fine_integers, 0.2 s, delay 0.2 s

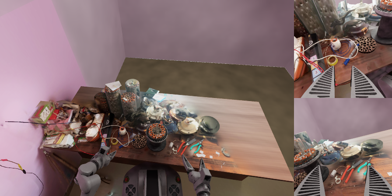R 367 -263 200, 94 0 -35, -10 -96 -26, 119. L 456 288 135, 69 -20 -69, -44 -88 -18, 44. Camera -44 8 1221, 68 2 -73, 0 -100 -2
36653,-26327,19997,-24295,3481,-16940,11880,45563,28795,13489,27718,-7712,12311,4406

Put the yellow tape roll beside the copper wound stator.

36653,-26327,19997,-24295,3481,-16940,11871,49837,30393,11216,27617,-8628,9864,4411
